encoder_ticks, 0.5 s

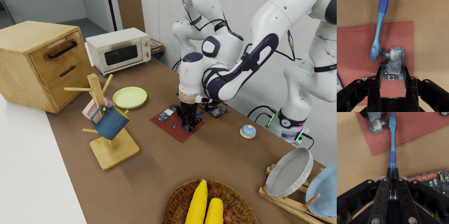R joints 30 15 30 -122 -36 139 102, 332 129 42, 34 3 -94, -22 -97 -11, 9. L joints -17 9 -14 -130 2 138 147, 473 142 14, 0 -1 -100, -7 100 -1, 42. Camera 898 574 638, -44 -60 -67, -80 59 0
2394,2213,2386,655,1637,3631,3207,9,1850,2154,1883,570,2069,3619,3720,42

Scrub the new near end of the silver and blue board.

2373,2220,2408,660,1630,3629,2856,0,1849,2158,1884,569,2072,3624,3717,2
